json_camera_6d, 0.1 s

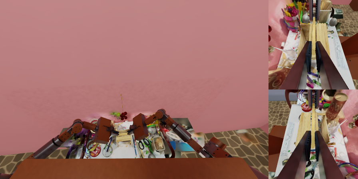R -37 332 700, -67 60 43, -10 -66 75, 7. L -133 337 695, 73 47 50, 10 65 -76, 7. Base. Camera 871, 1 -75 -66
{"right": {"position": [-0.037, 0.332, 0.700], "rotation": [-0.732, -0.460, -0.503, -0.100, -0.657, 0.747], "gripper": 0.007}, "left": {"position": [-0.133, 0.337, 0.695], "rotation": [0.673, -0.605, -0.426, 0.102, 0.647, -0.756], "gripper": 0.007}, "base": [0.000, 0.000, 0.000]}

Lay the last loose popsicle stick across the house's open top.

{"right": {"position": [-0.037, 0.330, 0.703], "rotation": [-0.731, -0.460, -0.503, -0.101, -0.657, 0.747], "gripper": 0.003}, "left": {"position": [-0.134, 0.335, 0.698], "rotation": [0.674, -0.604, -0.425, 0.102, 0.646, -0.756], "gripper": 0.002}, "base": [0.000, 0.000, 0.000]}
